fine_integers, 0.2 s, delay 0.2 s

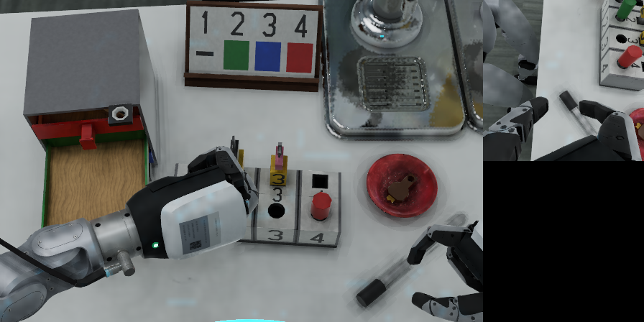R 218 -186 130, 2 69 -72, 99 6 9, 33, tips 11 108 170, 8 162 177, -1 112 105, -22 117 102, -41 128 102. L 330 49 164, 74 -6 -67, 0 -100 8, 38, tips 14 107 164, 20 166 177, 17 111 102, 38 117 97, 57 126 94. Camera -18 -4 843, 48 3 -88, 2 -100 -3
21832,-18615,13009,-17040,-18778,-7814,3308,1136,10831,16956,763,16235,17697,-124,11210,10453,-2195,11702,10186,-4112,12756,10220,33030,4927,16391,27974,459,12481,3759,1357,10678,16396,1973,16636,17706,1700,11149,10166,3781,11716,9679,5705,12561,9355

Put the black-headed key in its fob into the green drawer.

21840,-18609,13028,-17041,-18778,-7818,3717,1136,10880,16940,758,16159,17679,-124,11210,10452,-2191,11705,10173,-4110,12756,10213,36468,3225,17512,28420,-788,13042,3376,1357,10659,16402,1970,16719,17720,1699,11149,10165,3780,11717,9676,5701,12563,9346
